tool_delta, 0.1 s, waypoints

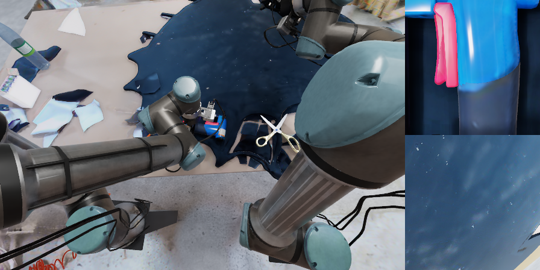R 239 457 696, -27 65 71, -82 -54 19, 88. L -78 702 344, -5 99 11, -22 9 -97, 70. Camera 741, -5 92 39, 100 5 0

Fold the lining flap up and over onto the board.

R500500500499500499500 L500500449501500500517
